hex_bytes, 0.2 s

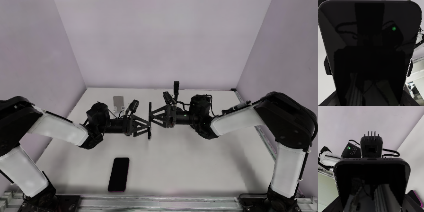R -23 438 436, -100 -2 1, -1 87 48, 72. L -41 457 401, 100 2 1, 2 -88 -48, 72. Camera 661, 0 66 75, 100 -1 0

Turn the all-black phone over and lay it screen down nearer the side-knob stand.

800800800800800800618800800800800800800582
